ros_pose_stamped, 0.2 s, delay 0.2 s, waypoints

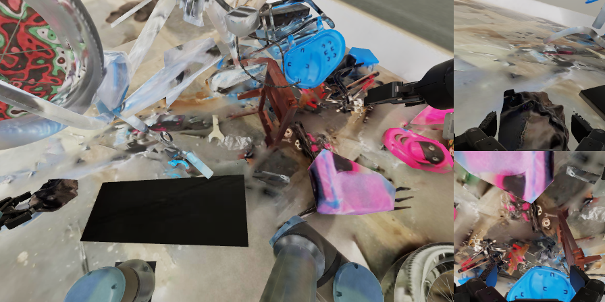R 373 -368 427, 50 -2 -86, 2 100 -1, 88. L 280 691 39, 74 -50 -45, -46 -86 22, 88. Camera 80 -11 759, 47 -1 -88, -2 -100 0
right_pose: {position: {x: 0.3732, y: -0.3676, z: 0.4265}, orientation: {x: 0.007, y: 0.965, z: -0.007, w: 0.261}}
right_gripper: {position: 0.0876}
left_pose: {position: {x: 0.2799, y: 0.6907, z: 0.0392}, orientation: {x: 0.837, y: -0.148, z: 0.480, w: 0.217}}
left_gripper: {position: 0.0876}

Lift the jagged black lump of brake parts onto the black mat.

left_pose: {position: {x: 0.2819, y: 0.6887, z: 0.0352}, orientation: {x: 0.834, y: -0.153, z: 0.483, w: 0.219}}
